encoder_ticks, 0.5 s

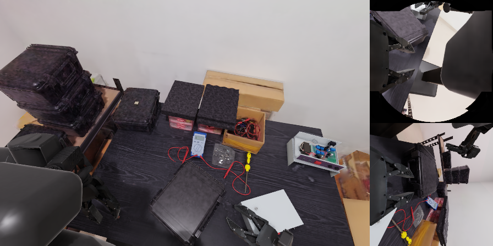R joints 46 -42 -28 -85 -40 -28 77, 238 -400 117, 47 82 -33, 86 -51 -2, 53. L joints -51 61 -72 -151 0 11 -74, 117 31 206, -41 -42 -81, -38 89 -27, 59. Camera 89 -242 861, 58 13 -81, 21 -98 0
2577,1567,1734,1086,1598,1725,2925,53,1473,2739,1225,330,2053,2171,1203,59

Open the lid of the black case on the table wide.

2553,1547,1741,1111,1612,1710,2942,51,1455,2746,1247,276,2170,2311,1135,58
